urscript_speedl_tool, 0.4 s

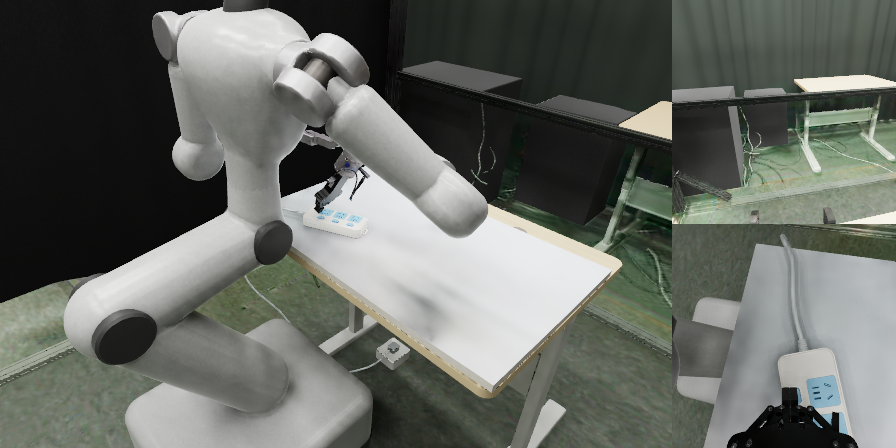R -41 593 1044, -47 87 17, 58 16 80, 0. L 102 468 1452, 82 25 52, 53 1 -85, 69. Camera 652, 0 52 85, 100 0 0

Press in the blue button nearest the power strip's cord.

speedl(in_tool([-0.010, -0.001, 0.030, 0.00, 0.00, 0.00]), a=5) # right
rq_move(255) # right
speedl(in_tool([0.000, 0.000, 0.000, 0.00, 0.00, 0.00]), a=5) # left
rq_move(0) # left
